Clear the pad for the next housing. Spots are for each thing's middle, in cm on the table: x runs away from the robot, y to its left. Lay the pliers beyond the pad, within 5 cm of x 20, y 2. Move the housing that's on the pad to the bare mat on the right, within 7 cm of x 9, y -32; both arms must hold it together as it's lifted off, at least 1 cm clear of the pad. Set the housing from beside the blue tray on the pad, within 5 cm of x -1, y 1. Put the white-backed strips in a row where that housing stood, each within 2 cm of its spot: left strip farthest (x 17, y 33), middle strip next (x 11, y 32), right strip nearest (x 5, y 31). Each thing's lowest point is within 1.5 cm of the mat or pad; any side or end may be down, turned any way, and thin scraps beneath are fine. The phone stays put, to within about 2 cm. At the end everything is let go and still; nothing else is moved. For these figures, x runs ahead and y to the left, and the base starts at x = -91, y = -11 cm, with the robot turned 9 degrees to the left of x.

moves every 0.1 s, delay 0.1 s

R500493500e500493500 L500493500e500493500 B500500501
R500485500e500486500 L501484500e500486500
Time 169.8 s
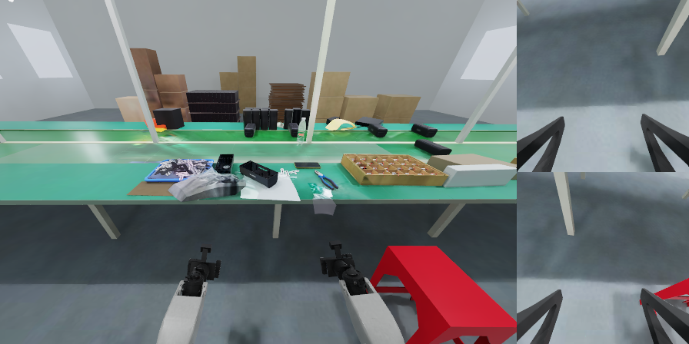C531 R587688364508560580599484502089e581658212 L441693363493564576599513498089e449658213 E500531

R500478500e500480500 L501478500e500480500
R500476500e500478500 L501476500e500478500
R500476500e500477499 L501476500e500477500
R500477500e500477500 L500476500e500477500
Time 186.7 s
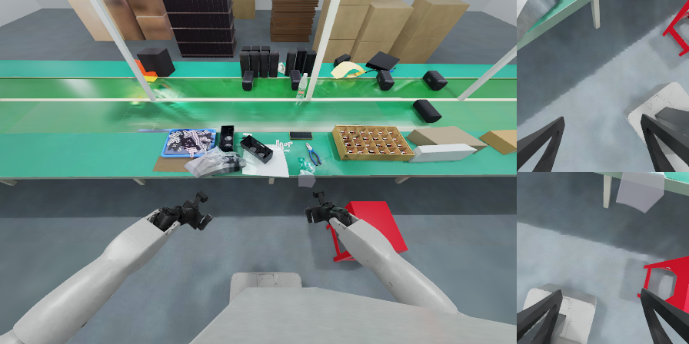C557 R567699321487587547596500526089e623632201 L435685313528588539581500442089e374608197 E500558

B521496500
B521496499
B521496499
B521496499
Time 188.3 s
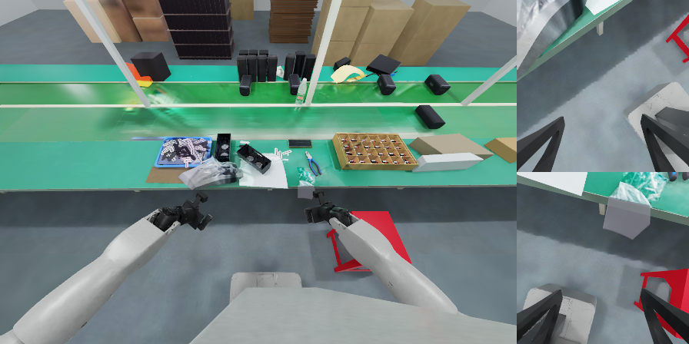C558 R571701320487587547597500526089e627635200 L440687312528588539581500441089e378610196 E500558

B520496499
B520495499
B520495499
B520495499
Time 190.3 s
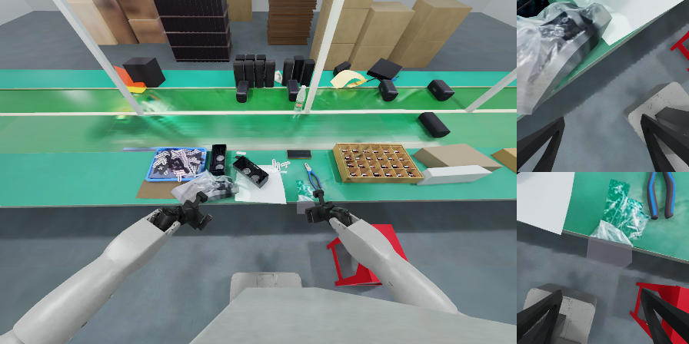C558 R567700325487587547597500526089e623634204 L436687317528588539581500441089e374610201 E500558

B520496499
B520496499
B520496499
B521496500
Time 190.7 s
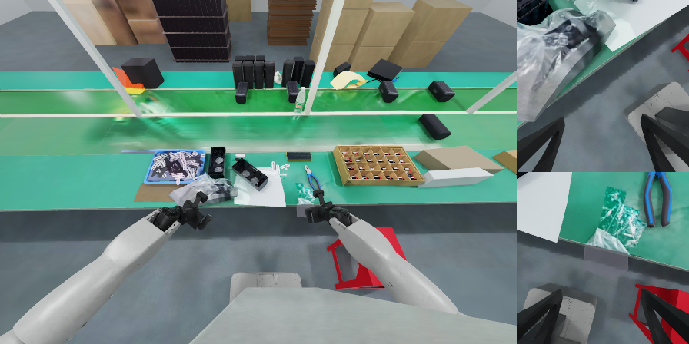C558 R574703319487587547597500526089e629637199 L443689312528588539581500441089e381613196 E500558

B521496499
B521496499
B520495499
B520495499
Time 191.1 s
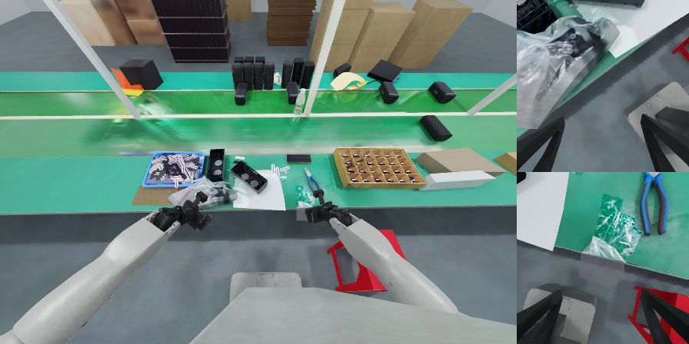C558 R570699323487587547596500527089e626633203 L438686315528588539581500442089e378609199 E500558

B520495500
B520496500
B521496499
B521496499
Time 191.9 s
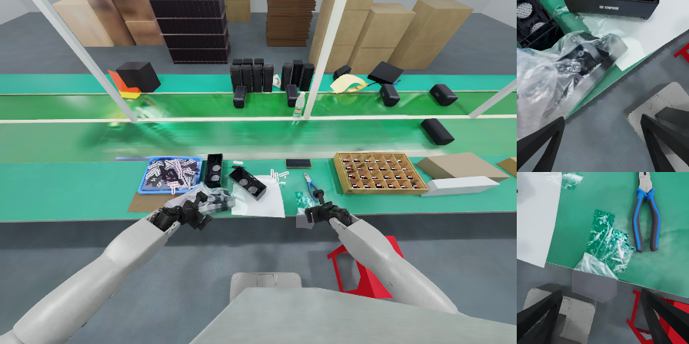C558 R566704319487587547597500526089e621638198 L435691312528588539581500441089e373614196 E500558

B520496499
B521496499
B521495499
B521495499
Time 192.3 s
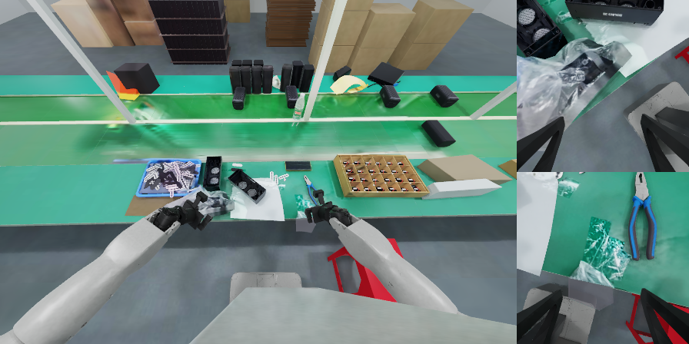C558 R569702322487587547596500527089e625635202 L438688314528588539581500442089e377611198 E500558

B520495500
B520496500
B520496499
B520496499
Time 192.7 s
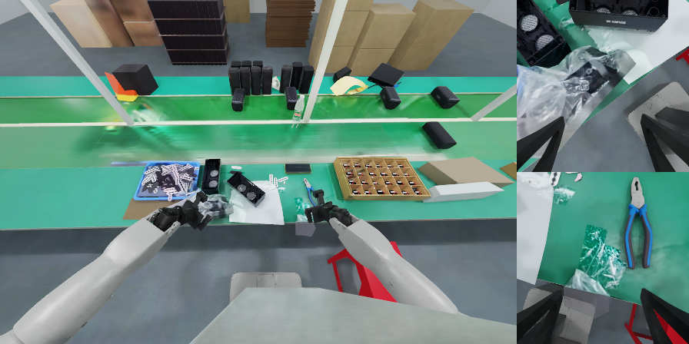C557 R570700325487587547596500527089e626634205 L439686316528588539581500442089e378609200 E500558

B521496499
B521496499
B521496499
B520496499
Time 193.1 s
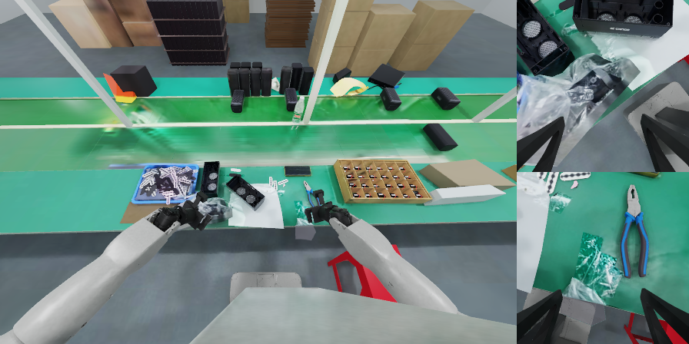C557 R570700323487587547596500527089e627634203 L439686314528588539582500442089e378610197 E500558

B520496500
B520496500
B520496499
B521495499
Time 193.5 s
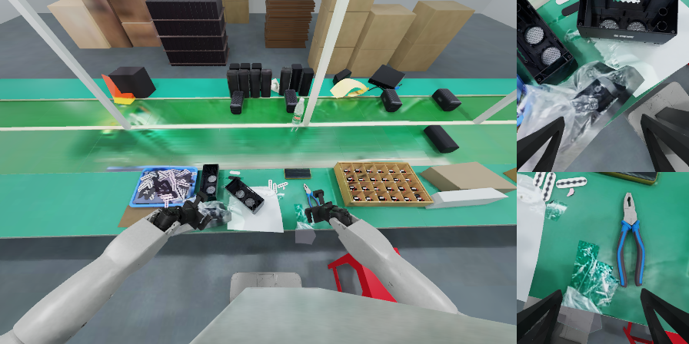C557 R570702323487587547596500527089e627636203 L439688314528588539582500442089e379611198 E500558

B521495499
B521495499
B520496499
B520496499
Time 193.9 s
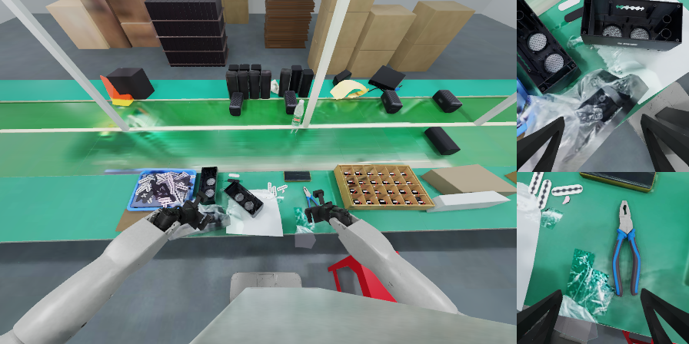C557 R569699323487587547596500527089e625633203 L437685314528588539581500442089e377609198 E500558

B520496499
B520496500
B521496499
B521496499
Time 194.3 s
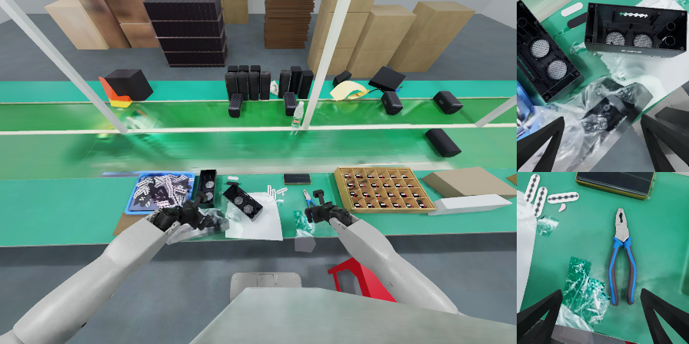C558 R571701321487587547596500527089e628635201 L440688313528588539581500442089e379611197 E500558

B521496499
B520496499
B520496499
B520495500
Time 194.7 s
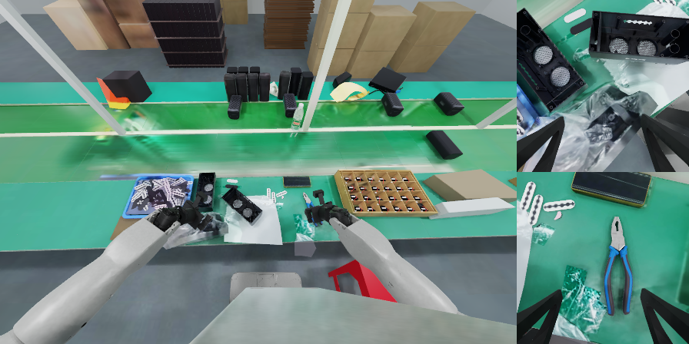C558 R568700323487587547596500527089e625634203 L437687314528588539581500442089e377610198 E500558

B520495499
B521495499
B521496500
B521496499
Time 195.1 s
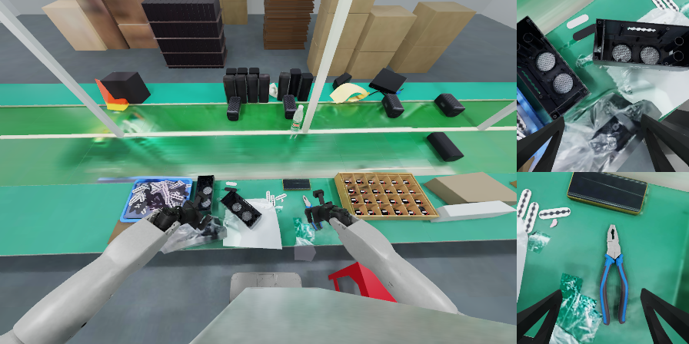C558 R568700323487587547596500526089e624634202 L436686315528588539581500441089e375610199 E500558

B520496499
B520496499
B520496499
B520496499
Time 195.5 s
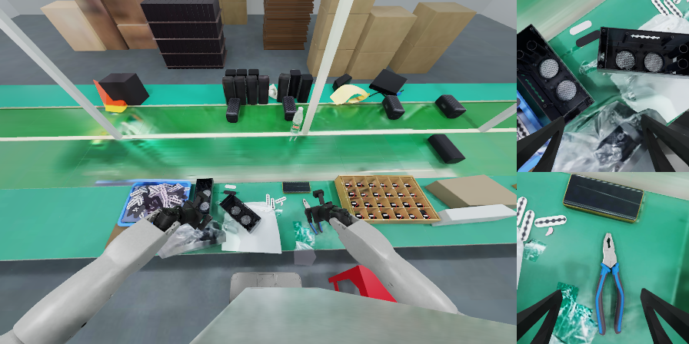C557 R568701325487587547596500526089e624635205 L437687317528588539581500442089e376611201 E500558

B520496499
B520496500
B521496499
B521496499
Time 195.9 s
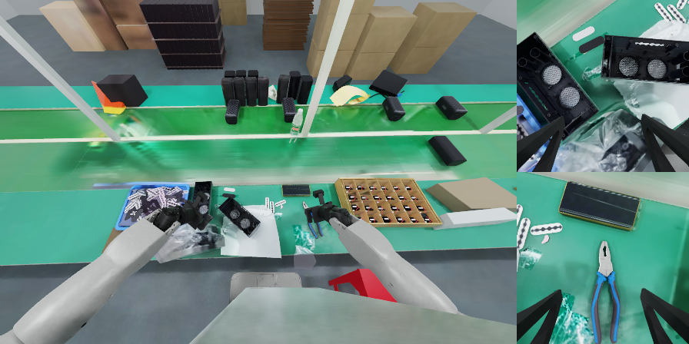C557 R568701323487587547596500527089e625635203 L437688314528588539581500442089e376611198 E500558

B521495499
B516496499
B510497500
B506498500
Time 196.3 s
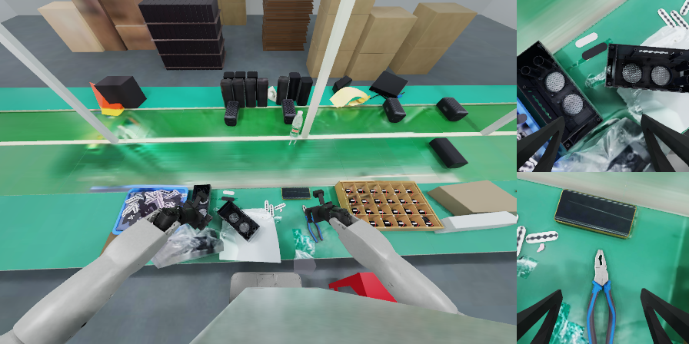C557 R572701326487587547596500527089e628635206 L440687318528588539581500442089e380610201 E500558

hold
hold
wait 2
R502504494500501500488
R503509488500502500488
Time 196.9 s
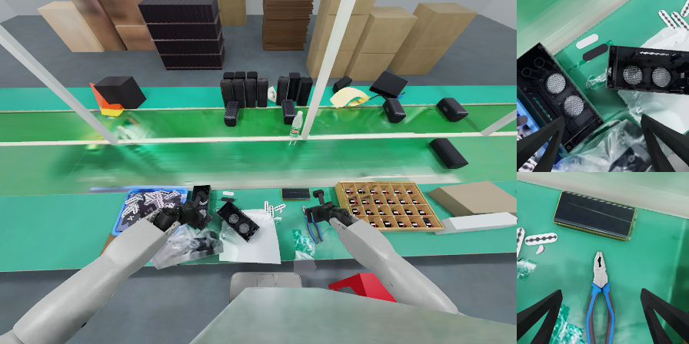C557 R571701326487587547596500527084e629634205 L440687317528588539581500442089e380610201 E500558

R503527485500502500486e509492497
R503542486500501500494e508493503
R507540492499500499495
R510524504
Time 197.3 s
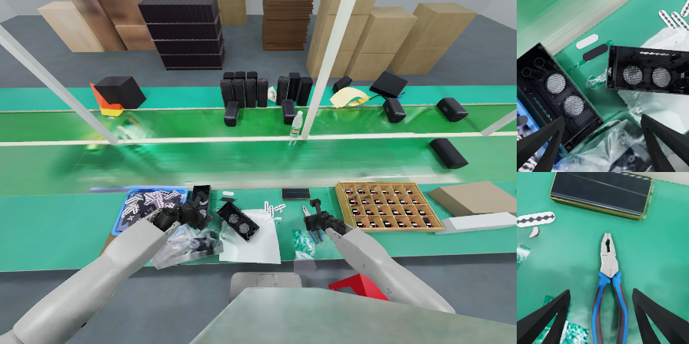C557 R572716318487588545597501526070e630633205 L440687317528588539581500442089e380610201 E500558

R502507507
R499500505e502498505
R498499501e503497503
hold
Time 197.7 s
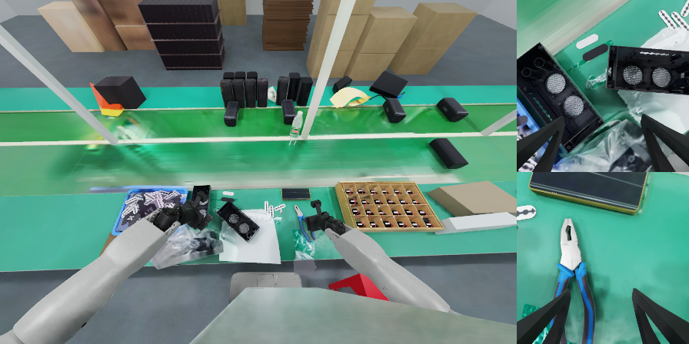C557 R571718319487588546597501526070e630634206 L440687317528588539581500442089e380610201 E500558

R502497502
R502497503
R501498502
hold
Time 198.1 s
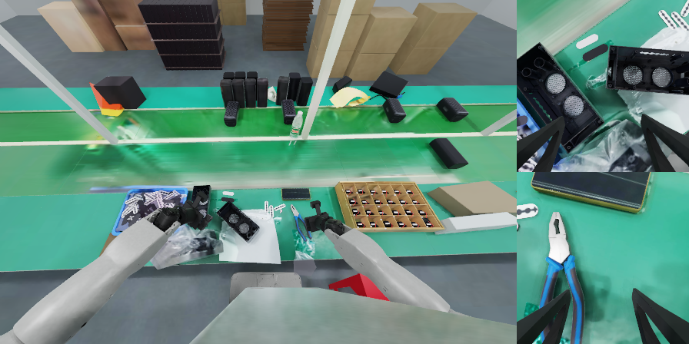C557 R572718320487588546597500525070e630634206 L440687317528588539581500442089e380610201 E500558

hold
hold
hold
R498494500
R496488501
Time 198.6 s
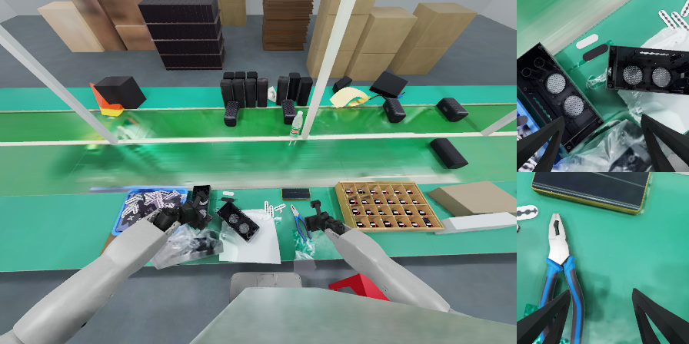C557 R572717320488588547597500525070e630634207 L440687317528588539581500442089e380610201 E500558

R483487502499499501500
R473488504499498501500e496503513
R464495507500498501500e490506518
R461499509500497501500
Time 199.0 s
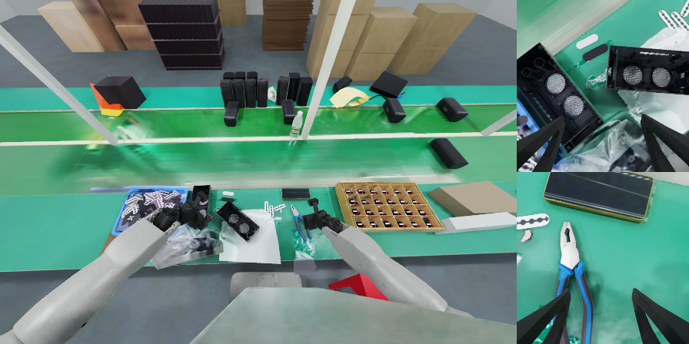C557 R566714321487588546597500526070e629634208 L440687317528588539581500442089e380610201 E500558

R476505509
R486509505
R496506501
R499502500e503497504
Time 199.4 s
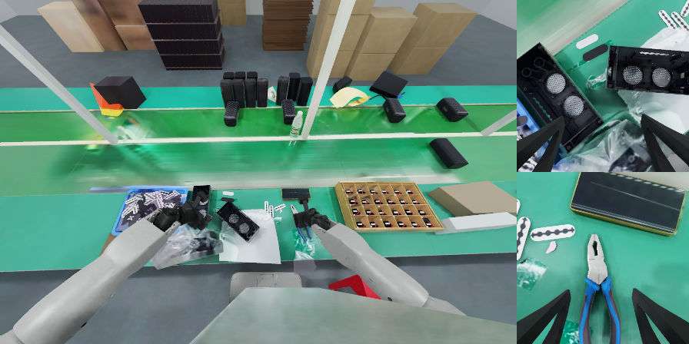C557 R558717324487588546596500528070e624637213 L440687317528588539581500442089e380610201 E500558

R498500499e504496504
hold
R501498501
R501498501
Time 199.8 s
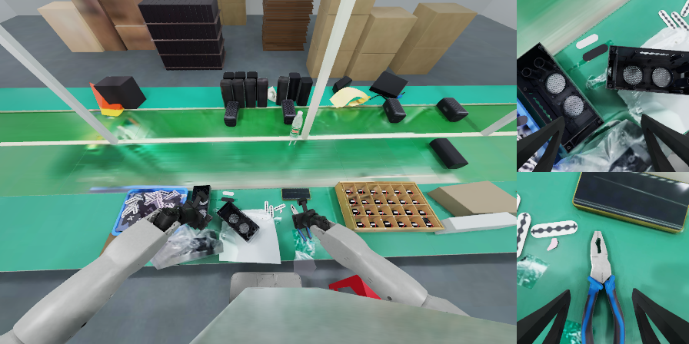C557 R557717323486588545596501528070e625637214 L440687317528588539581500442089e380610201 E500558

hold
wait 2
R499504498501499500500
R498509496501498500500
R499512497
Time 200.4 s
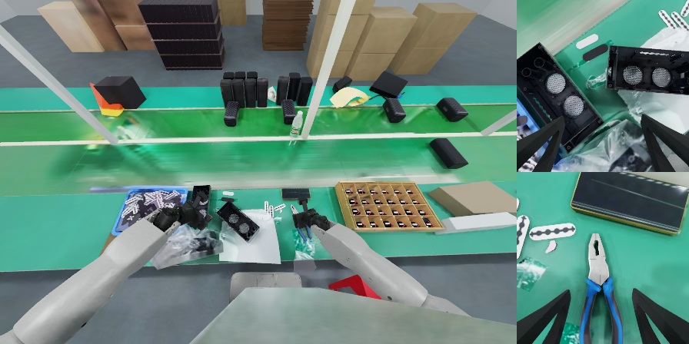C557 R557718323485587547596500529070e625637214 L440687317528588539581500442089e380610201 E500558

R499513498
R500510501e502497508
R498507501e503497508
R500503502500500500460
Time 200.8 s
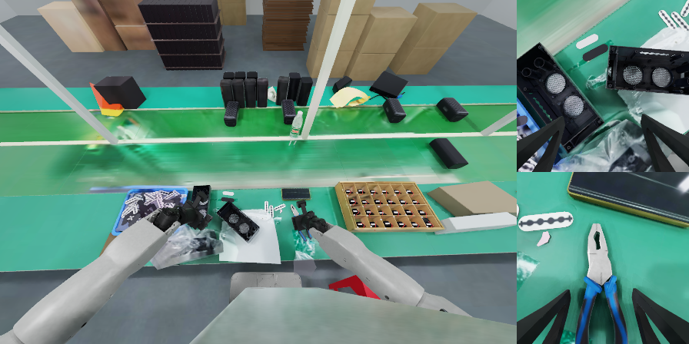C557 R555724321484588546595501530070e625637215 L440687317528588539581500442089e380610201 E500558

R503499503500500500460
R502498502500500500460
R499498500500500500460
R499499500500500500460
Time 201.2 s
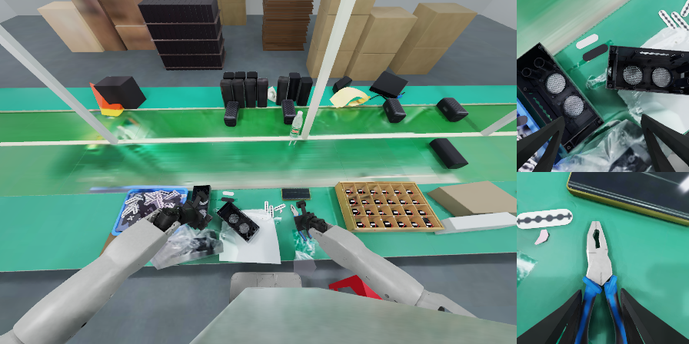C557 R557724322485588546595500530044e626637216 L440687317528588539581500442089e380610201 E500558

R499499500500500500460
R499493500
R499487500
R499477500
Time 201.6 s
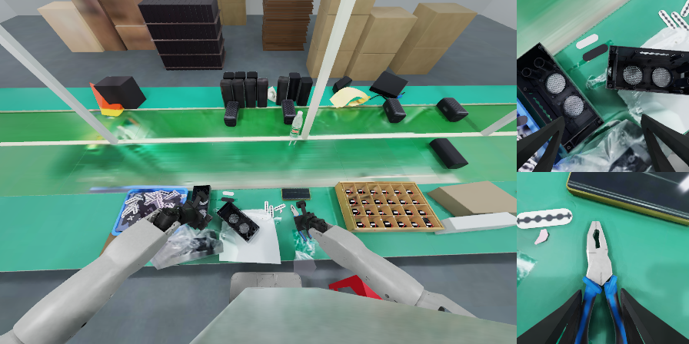C557 R556723321486588545595500530044e626636216 L440687317528588539581500442089e380610201 E500558

R500469502
R501472503
R500479502e512491506
R499489500e510492506
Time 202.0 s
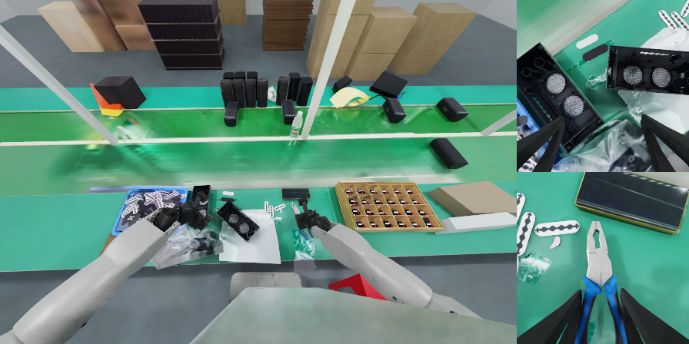C557 R557714321486588545596500529044e628635216 L440687317528588539581500442089e380610201 E500558

R501492504
R502493506
R500493506
R499494505
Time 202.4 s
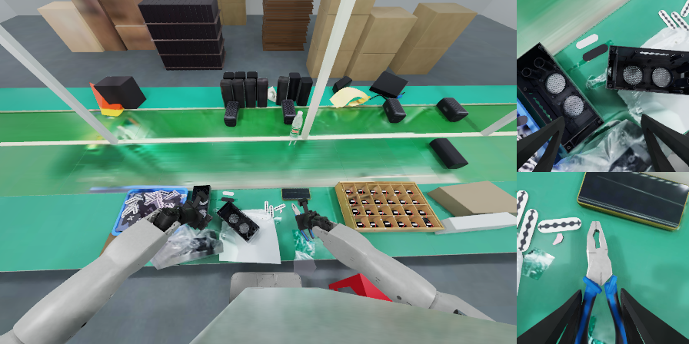C557 R557714321485588544595501530044e630634217 L440687317528588539581500442089e380610201 E500558

R499495504
R500496503
R500497501
R500498501
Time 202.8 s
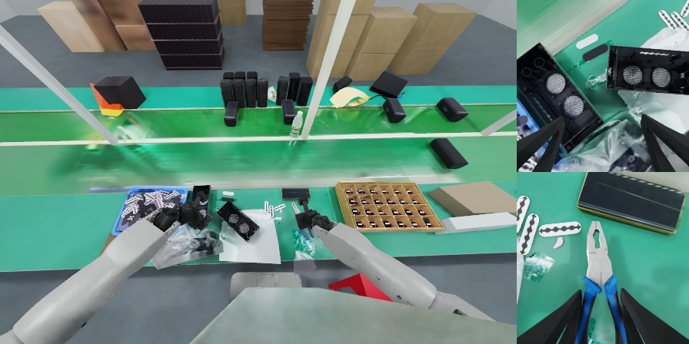C557 R557713322485588545595500530044e630634217 L440687317528588539581500442089e380610201 E500558

hold
hold
R495495502501497501490
R491491504502493501490
R480489510503485502490
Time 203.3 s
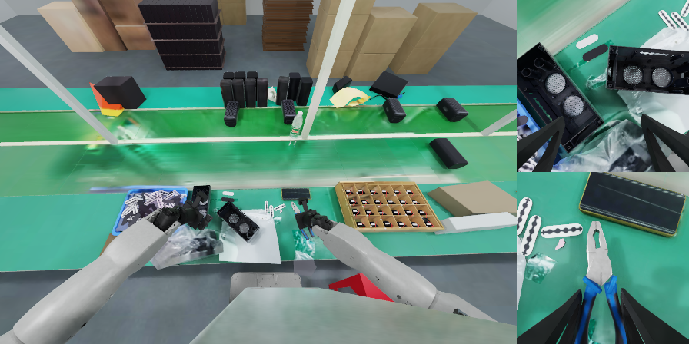C557 R554712322482587546594501534044e631633219 L440687317528588539581500442089e380610201 E500558

R473488517505479502490
R468489524507475503490e511485547
R466489529508473503490e507484552
R462491531506469503490e501485558
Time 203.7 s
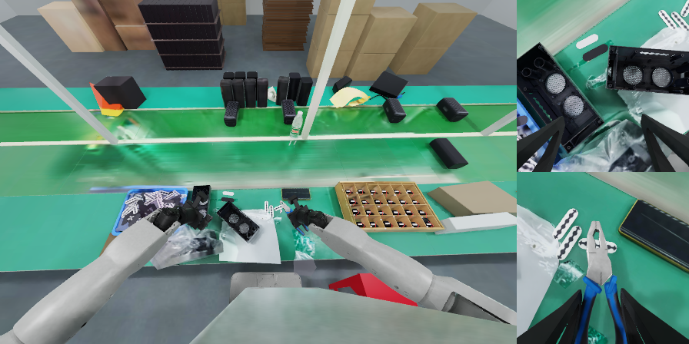C557 R542710326465583543580502560044e633630231 L440687317528588539581500442089e380610201 E500558

R456493532506465503490e493486563
R454493532504464503490e486487564
R461493528503471502490e485490554
R460493528502470502490e480490556
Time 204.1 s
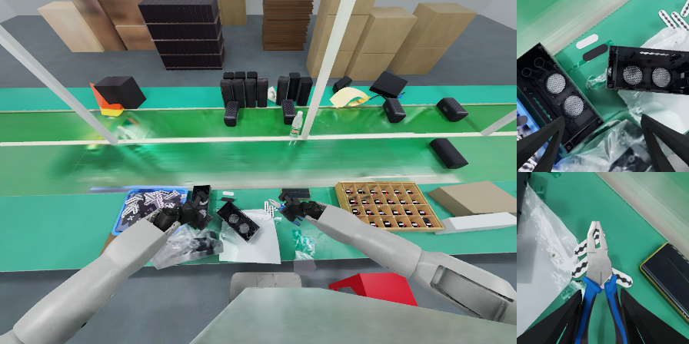C557 R531710332450581532556502583044e632626246 L440687317528588539581500442089e380610201 E500558

R469492524502478501490e482491544
R468493524502478500490e478491546
R476493519501484500490
R472493520501483500490
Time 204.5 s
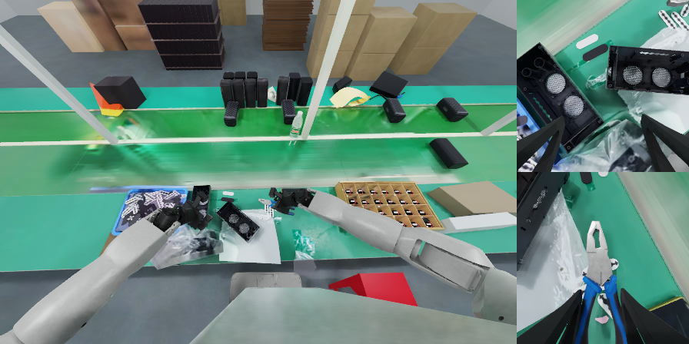C557 R520709338443580516529501596044e625624261 L440687317528588539581500442089e380610201 E500558

R479495514500487500490
R474498518500483497490
R478496512500487499490
R469496520501482497490
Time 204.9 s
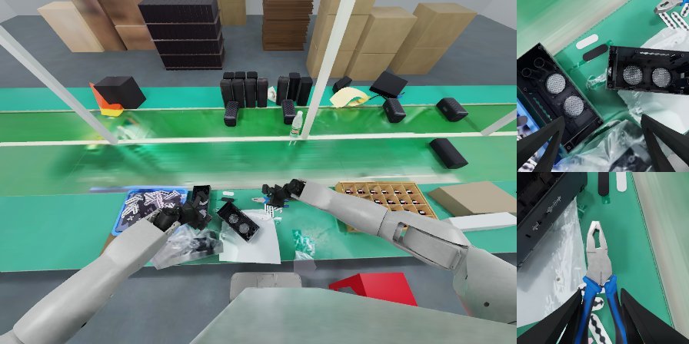C557 R512710342443582503507501600044e616622273 L440687317528588539581500442089e380610201 E500558

R463497518501479498490
R471499520501483496490
R466496519501484498490
R475497512501486498490
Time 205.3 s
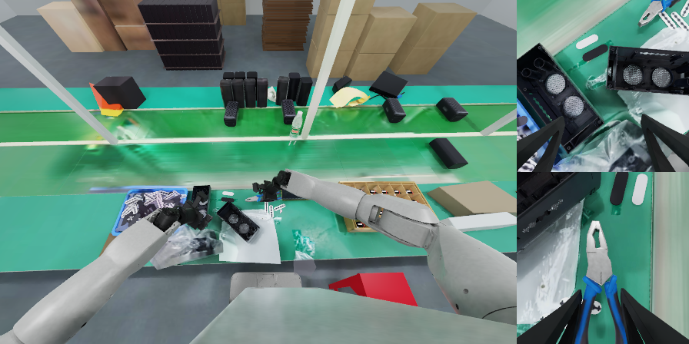C557 R501710347446584489482501598044e602619285 L440687317528588539581500442089e380610200 E500558

R479508514502487496490
R483508507500490498490
R478516511501487496490
R480518507500490498490
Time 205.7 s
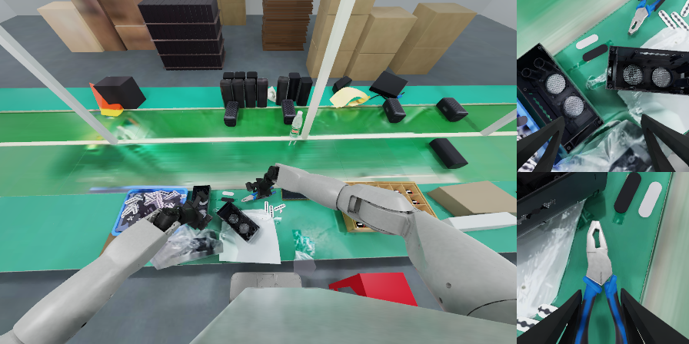C557 R497715351453587483467500594044e590618290 L440687317528588539581500442089e380610200 E500558

R486523506501495498490e458505501
R490516500
R496511496
R502509497498500500521
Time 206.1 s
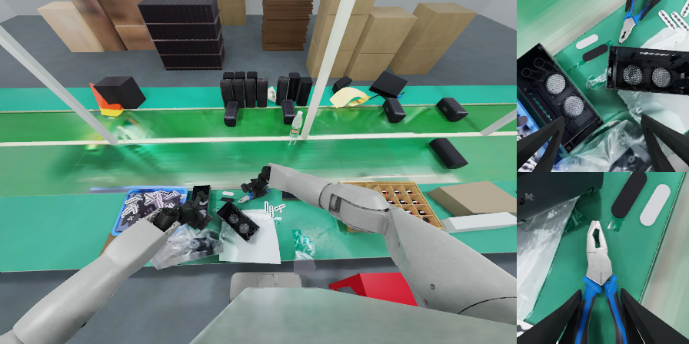C557 R492721353455587481460499592044e577619291 L440687317528588539581500442089e380610200 E500558

R502504499499501500521
R499500499499501500520
R499500498
R501502498
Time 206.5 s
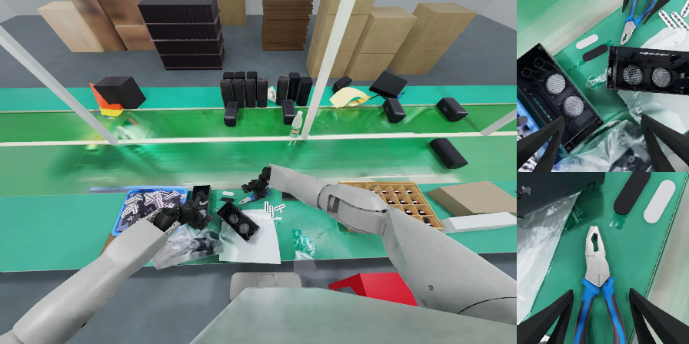C557 R492722353455587481460499592063e576619291 L440687317528588539581500442089e380610200 E500558

R503502498
R502502498
R502501498
hold
